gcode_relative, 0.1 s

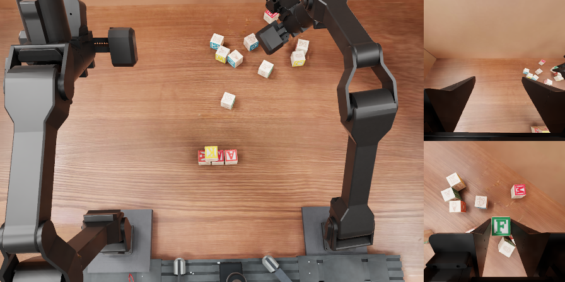R 513 -147 82, 32 25 -91, 61 -79 0, 30. L 350 251 314, 76 -1 -65, -2 -100 0, 86. Camera -49 32 894, 31 0 -95, -2 -100 -1

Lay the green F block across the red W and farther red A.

T1 G91 G1 X-20.1 Y19.9 Z4.8 A-0.1 B0.0 C3.7 S25.9
